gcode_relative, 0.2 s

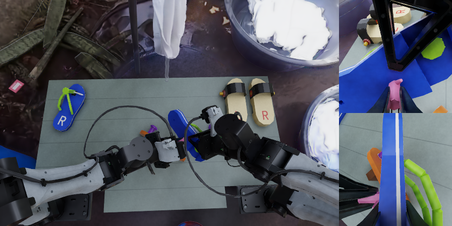R 184 -90 242, 33 58 -74, 34 -81 -48, 20. L 178 -45 230, 38 -81 -44, -92 -28 -28, 10. Camera 55 3 883, 31 -3 -95, -3 -100 2

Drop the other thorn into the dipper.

T1 G91 G1 X3.9 Y-5.8 Z-4.1 A-1.1 B-0.4 C-1.5 S0.0
T2 G91 G1 X-2.6 Y5.6 Z-1.1 A0.1 B0.2 C-0.1 S0.0
